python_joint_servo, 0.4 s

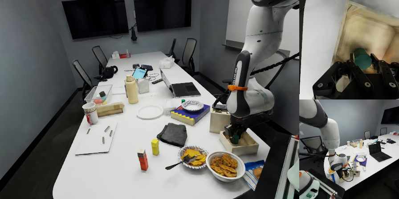R joints -34 31 -1 -157 -1 188 -9, 291 -203 32, 0 0 -100, 46 89 0, 46. Camera 109 562 630, 66 -62 -43, -72 -69 -10
arm.servo_j([-0.593, 0.534, -0.013, -2.733, -0.011, 3.280, -0.152])
arm.gripper.move(0.046)

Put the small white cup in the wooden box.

arm.servo_j([-0.583, 0.349, -0.023, -2.814, -0.013, 3.167, -0.156])
arm.gripper.move(0.062)
